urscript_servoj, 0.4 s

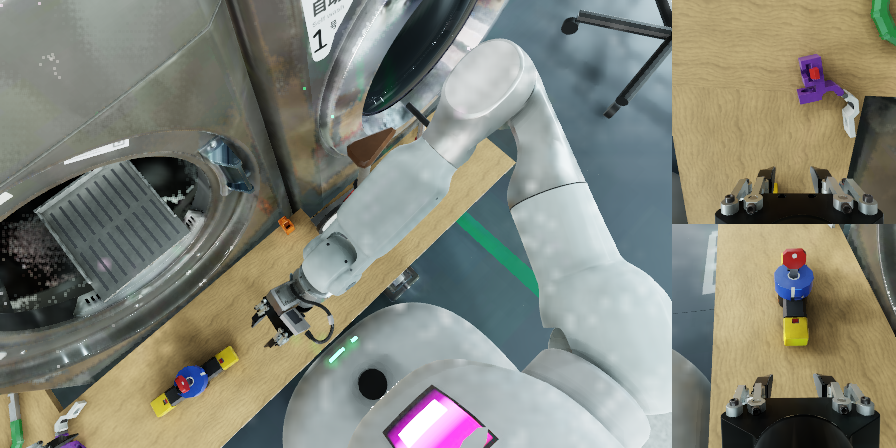R joints 29 62 -96 113 80 -19 6, 335 110 304, 8 59 -80, 99 -10 2, 49. L joints -81 -21 150 -81 140 15 -57, 392 487 348, 7 -35 -93, 99 10 4, 40. Camera 203 13 1180, 23 -20 -95, -66 -75 0
servoj([0.5104, 1.0895, -1.6747, 1.9679, 1.3953, -0.3282, 0.0996]) # right
rq_move(127) # right
servoj([-1.4068, -0.3598, 2.6180, -1.4165, 2.4486, 0.2641, -0.9873]) # left
rq_move(151) # left

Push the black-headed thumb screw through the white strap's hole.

servoj([0.5028, 0.8238, -1.7770, 2.0779, 1.1855, -0.1744, 0.0317]) # right
rq_move(126) # right
servoj([-1.2633, -0.3227, 2.5055, -1.2307, 2.3896, 0.3453, -1.0695]) # left
rq_move(153) # left
